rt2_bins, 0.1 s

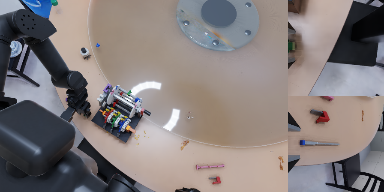R 117 -553 46, 40 -75 -52, -88 -47 0, 43. L 163 173 35, -27 -3 -96, -12 99 0, 41. Camera 162 -221 1010, 26 16 -95, 52 -85 0

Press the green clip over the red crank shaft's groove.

0 128 128 128 128 128 128 150 128 128 126 128 128 128 160
